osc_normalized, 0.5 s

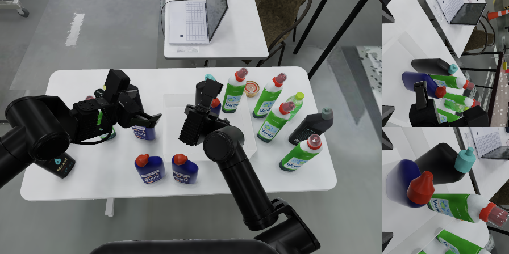R 562 -97 165, 62 -31 -73, -45 -89 -1, 107. L 538 90 267, 56 -63 -54, -75 -67 1, 107. Camera 146 -7 851, 47 -3 -88, -2 -100 2

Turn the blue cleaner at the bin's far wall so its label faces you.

[0.013, 0.085, 0.022, 0.022, 0.056, -0.038, -1.00, 0.000, 0.000, 0.000, 0.000, 0.000, 0.000, -1.00]
